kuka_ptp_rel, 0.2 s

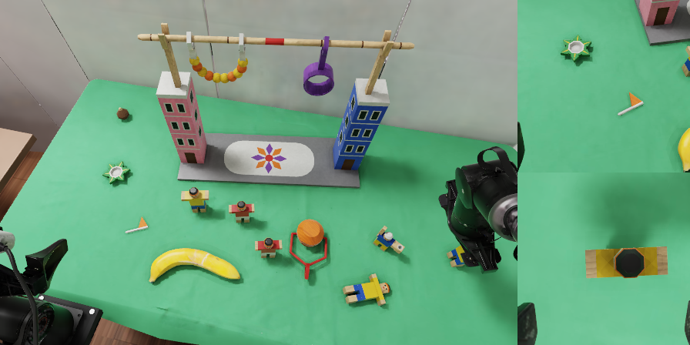R joints -2 95 -57 -26 54 87, 305 -395 112, 7 -34 -94, -96 -28 3, 84. L joints 1 1 -29 -2 69 -2, 99 302 240, 80 -1 -61, 2 -100 4, 100. Camera 10 -66 724, 49 11 -86, 21 -98 0

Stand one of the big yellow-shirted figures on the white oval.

R: PTP_REL {A1 -1.45, A2 -0.52, A3 1.20, A4 -0.13, A5 -1.20, A6 -0.96}
R: GRIP(84.4)
